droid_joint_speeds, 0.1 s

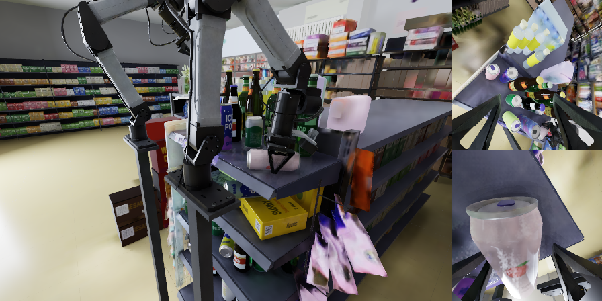R joints -11 94 51 -53 -5 34, 231 -261 256, -8 9 -99, -70 -71 -1, 90. L joints -3 66 92 -66 0 -45, 290 215 597, 76 -4 -65, 43 -73 54, 82. Camera -206 -600 482, 58 74 -34, 79 -61 0

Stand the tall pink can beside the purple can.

[-0.14, 0.32, 0.31, -0.26, -0.14, -0.19, 0.08, 0.00, 0.00, 0.00, 0.00, 0.00, 0.00, 0.16]
